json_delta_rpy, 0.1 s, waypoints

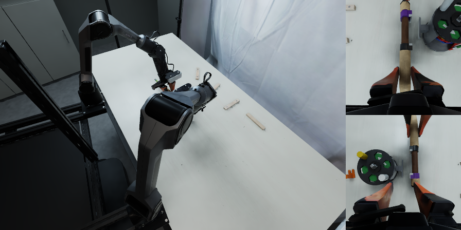R 325 -52 83, -2 41 -91, 100 4 0, 48. L 349 120 45, 6 -43 -90, -100 -7 -3, 26. Camera 14 -423 688, 33 51 -79, 84 -54 1

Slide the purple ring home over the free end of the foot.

{"right": {"position": {"x": 0.5, "y": -0.1, "z": 0.6}, "rotation": {"roll": 0.0, "pitch": -0.1, "yaw": 0.0}, "grip": 0.49}, "left": {"position": {"x": -4.2, "y": -9.9, "z": -7.8}, "rotation": {"roll": 0.2, "pitch": 1.0, "yaw": -1.0}, "grip": 0.00}}
